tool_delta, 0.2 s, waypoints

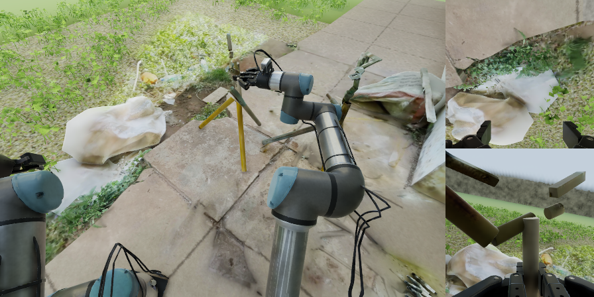R 64 496 843, -81 21 54, 51 -17 84, 19. L -575 500 326, -29 85 44, -82 1 -57, 88. Camera 945, 0 76 65, 100 0 0

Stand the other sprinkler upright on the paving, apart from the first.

R496502501501501501481 L500500500500500500500
